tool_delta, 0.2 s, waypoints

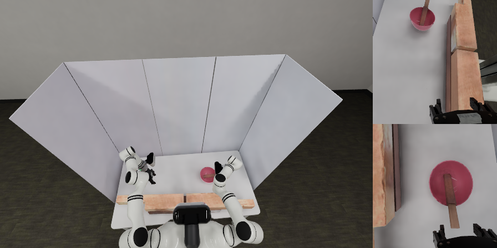R 308 1238 546, -2 98 20, -1 -20 98, 64. L -235 1132 456, 36 92 -13, 13 -18 -97, 64. Camera 1421, 0 75 66, 100 -1 0

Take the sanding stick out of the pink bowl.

R501501525500500500487 L498516506501507503500
